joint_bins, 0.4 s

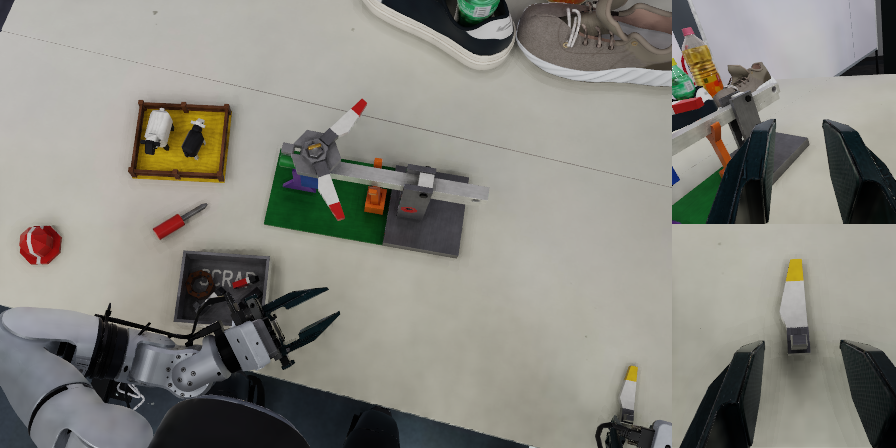R joints 25 -51 -38 11 32 29 44, 193 -414 31, 75 2 -66, 2 -100 -1, 43. L joints -39 62 -90 -31 -18 -24 42, 219 -7 139, 65 -75 13, -71 -66 -24, 27. Camera 79 -60 947, 28 8 -96, 27 -96 0

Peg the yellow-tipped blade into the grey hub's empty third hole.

115 131 139 142 122 119 126 136 128 128 128 128 128 128 128 82
